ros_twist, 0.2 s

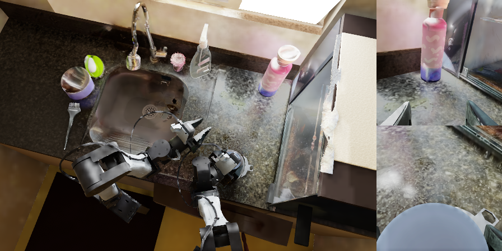R 361 -67 69, 88 -22 -43, -23 -97 1, 79. L 381 80 175, 95 -31 5, -31 -94 14, 42. Camera 79 -62 1118, 27 19 -94, 56 -83 0

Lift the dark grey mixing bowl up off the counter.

right_twist: {linear: {x: 0.006, y: 0.004, z: 0.032}, angular: {x: 0.04, y: -0.04, z: 0.00}}
right_gripper: {position: 0.076}
left_twist: {linear: {x: 0.000, y: 0.000, z: 0.000}, angular: {x: 0.00, y: 0.00, z: 0.00}}
left_gripper: {position: 0.042}
